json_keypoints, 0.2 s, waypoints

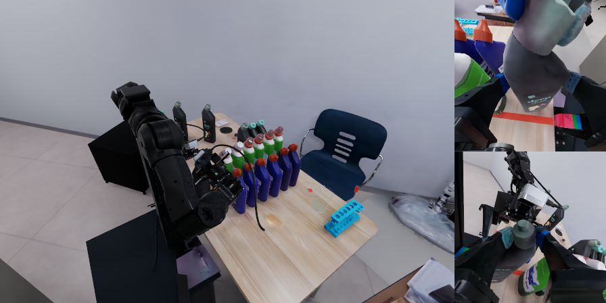R 156 -41 259, 0 100 -8, 87 4 48, 31. L 154 -43 186, 8 -93 -36, -100 -9 1, 76. Camera -120 -639 784, 44 66 -60, 83 -55 0
{"right": {"points": [156.5, -160.2, 268.9, 133.8, -41.7, 246.5, 178.1, -39.5, 271.0]}, "left": {"points": [144.4, 68.5, 229.1, 106.5, -47.3, 186.1, 202.2, -38.6, 185.6]}}

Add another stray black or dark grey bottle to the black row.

{"right": {"points": [156.5, -160.0, 269.5, 121.8, -41.9, 241.6, 190.1, -38.8, 279.2]}, "left": {"points": [144.7, 69.6, 227.8, 127.0, -43.6, 182.5, 182.9, -38.5, 182.6]}}
